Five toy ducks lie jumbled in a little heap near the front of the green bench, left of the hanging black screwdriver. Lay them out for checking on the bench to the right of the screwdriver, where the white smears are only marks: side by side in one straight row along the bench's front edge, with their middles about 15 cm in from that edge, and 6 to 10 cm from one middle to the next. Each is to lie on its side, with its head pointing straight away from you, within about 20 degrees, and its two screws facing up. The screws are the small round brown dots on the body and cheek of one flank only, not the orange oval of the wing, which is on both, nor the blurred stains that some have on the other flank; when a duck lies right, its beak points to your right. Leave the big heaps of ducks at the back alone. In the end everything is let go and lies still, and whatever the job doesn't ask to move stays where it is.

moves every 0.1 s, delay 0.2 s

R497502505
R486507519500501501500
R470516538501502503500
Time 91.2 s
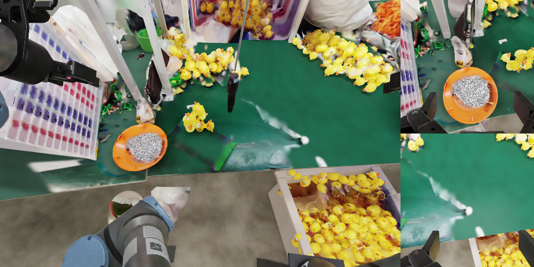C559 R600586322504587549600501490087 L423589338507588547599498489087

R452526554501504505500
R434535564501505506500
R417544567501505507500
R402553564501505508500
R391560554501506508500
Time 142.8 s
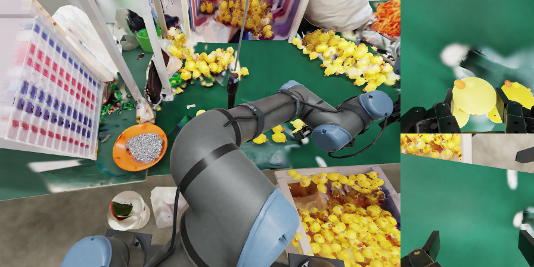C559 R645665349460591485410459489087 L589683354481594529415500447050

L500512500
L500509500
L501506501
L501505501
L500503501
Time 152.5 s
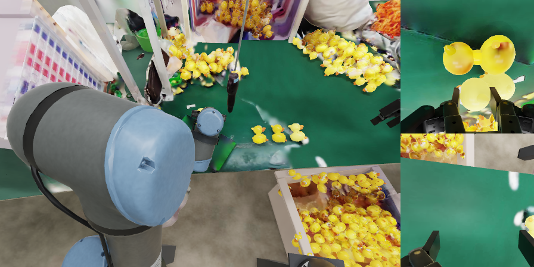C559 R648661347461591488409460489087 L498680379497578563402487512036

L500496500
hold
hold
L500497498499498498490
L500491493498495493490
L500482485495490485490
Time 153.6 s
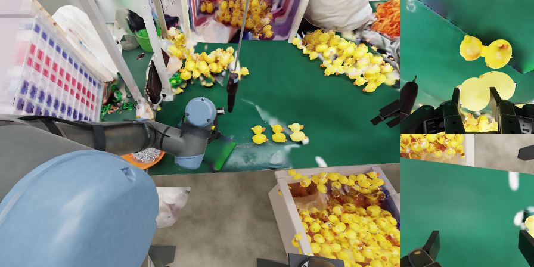C559 R648661347461591488409460489087 L498668370507583555401514492036

L500487480493490488490
L499495491497495495490
L499499497
hold
hold
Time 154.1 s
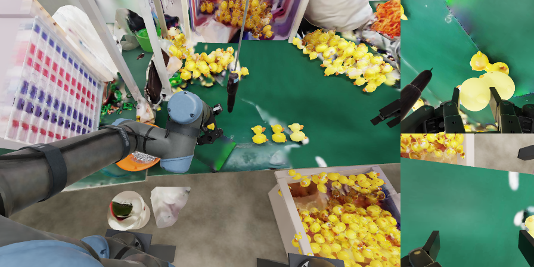C559 R648661347461591488409460489087 L498661360516586549410532472036

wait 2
L502502499499500499490
L505505498497498496490
L510510496494495491490
L515515494491492487490
L519518492487489483490
L523520489484487481490
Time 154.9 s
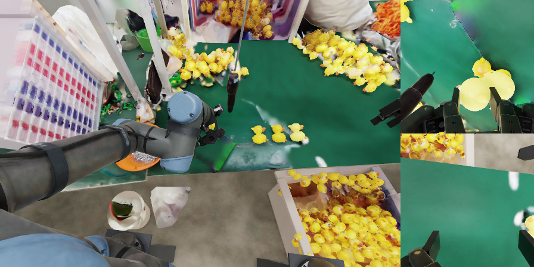C559 R648661347461591488409460489087 L501663359520587545413537467036

L525520487480485478490
L528518486478483477490
L529515485475481475490
L530512484472479475490
L530509484470479475490
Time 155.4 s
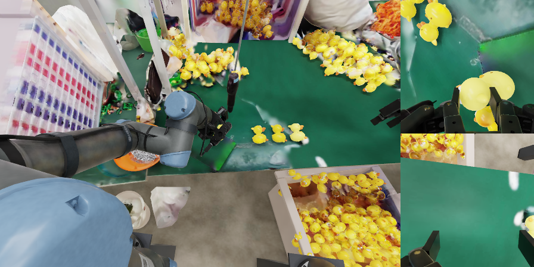C559 R648661347461591488409460489087 L512671353541587527439549438036

L529505484468479476490
L527499486467480477490
L524495488465480479490
L521492491466482480490
L518489493467483482490
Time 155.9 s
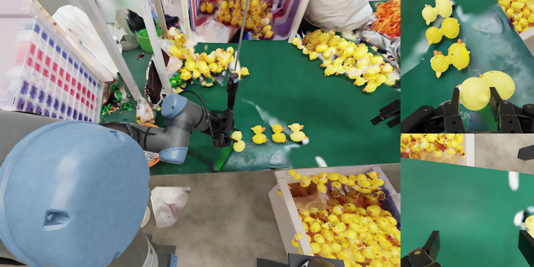C559 R648661347461591488409460489087 L526673345568573506481525405036

L514487496469485483490
L511486498471487485490
L508487500475489487490
L506489501479492490490
L503492502484494492490
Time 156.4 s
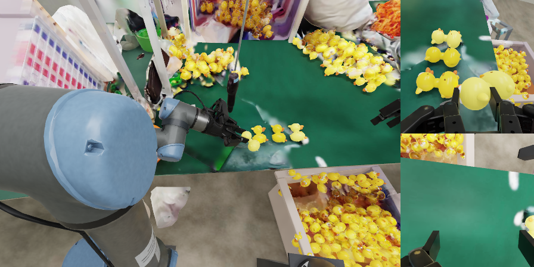C559 R648661347461591488409460489087 L534668342586550494506478403036

L501495502490496495490
L499498502496498498490
hold
hold
L499499502
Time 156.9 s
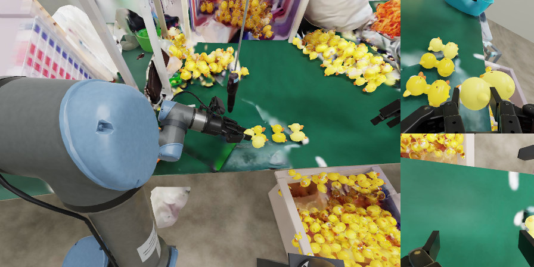C559 R648661347461591488409460489087 L536665342591540492510459409036

L499499502
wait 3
R489501504502498501500
R457503515506493504500
R411504525512485509500
R370503525517478513500
R344500513520474517500
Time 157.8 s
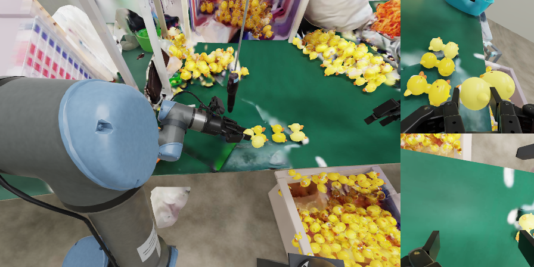C559 R639662350459591490411458482087 L535665342591540492510459409036

R396499503514483512500
R395496489513482514500
R387494475514479516500
R401494476512481513500
R422492470510484512500
